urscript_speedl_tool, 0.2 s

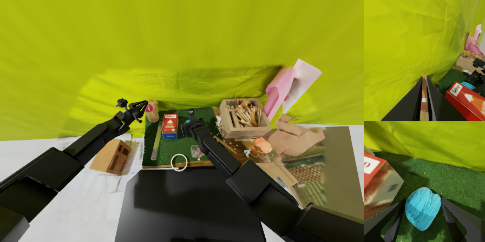R 43 584 313, -23 72 66, 94 0 34, 76. L -183 452 366, 64 -4 77, 77 0 -64, 8. Base. Camera 605, 0 87 50, 100 0 0

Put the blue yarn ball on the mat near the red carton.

speedl(in_tool([0.000, 0.000, 0.000, 0.00, 0.00, 0.00]), a=5) # right
rq_move(59) # right
speedl(in_tool([-0.015, -0.003, -0.001, 0.01, -0.01, -0.01]), a=5) # left
rq_move(246) # left
set_base([0.000, 0.000, 0.00])
